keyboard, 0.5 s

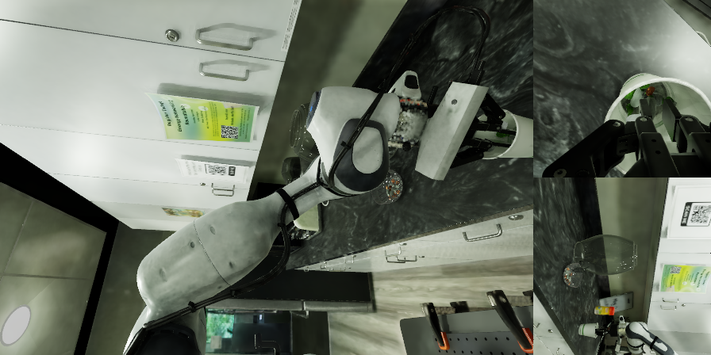R -272 467 299, 5 99 -9, -85 0 -52, 19. Camera 552, -83 13 53, 16 99 0

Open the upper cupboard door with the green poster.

> a1 r23 z2
